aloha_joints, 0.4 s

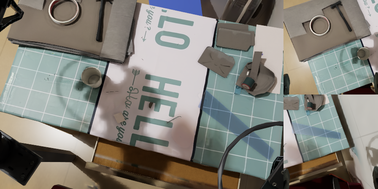R joints 16 77 98 -83 8 13, 275 -253 320, 48 0 -88, 2 -100 1, 98. L joints 12 77 97 -85 6 12, 269 352 317, 45 0 -89, -1 -100 0, 98. Camera 163 -23 767, 20 12 -97, 52 -85 0
[0.213, 1.338, 1.701, -1.479, 0.098, 0.201, 1.00, 0.287, 1.348, 1.709, -1.452, 0.137, 0.228, 1.00]

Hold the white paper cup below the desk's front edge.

[0.140, 1.207, 1.465, -1.306, 0.062, 0.118, 0.95, 0.281, 1.363, 1.661, -1.412, 0.112, 0.147, 1.00]
